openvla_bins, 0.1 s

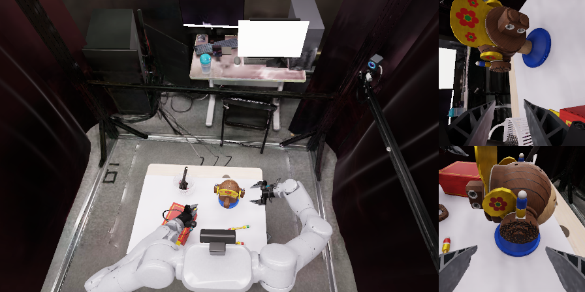R 184 281 1413, -81 20 54, 15 -83 54, 78. L -130 336 1343, 50 -37 78, -9 88 47, 32. Camera 1518, -1 -54 -84

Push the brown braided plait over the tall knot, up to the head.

130 129 128 128 128 128 255 128 128 128 128 128 128 105
